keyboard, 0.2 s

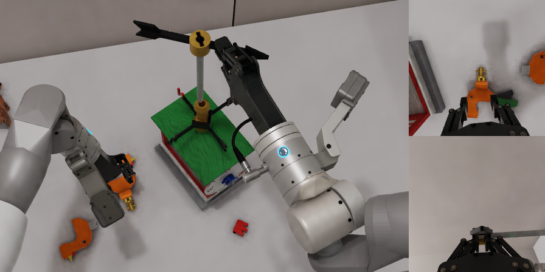R 24 608 385, -46 0 89, -1 100 0, 8. L -164 989 322, 26 96 -7, -87 20 -44, 37. Camera 1065, 0 92 39, 100 0 0

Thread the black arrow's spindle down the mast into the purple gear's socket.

R> d1 f5 s1 x8
